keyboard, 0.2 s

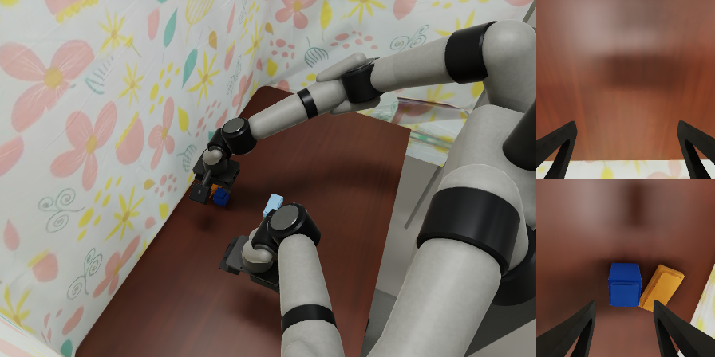R -129 865 605, 0 100 1, -93 0 36, 51. L -18 759 308, 0 100 -2, 91 -1 -40, 89. Camera 930, 0 81 59, 100 0 0

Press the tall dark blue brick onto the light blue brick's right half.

R> f3
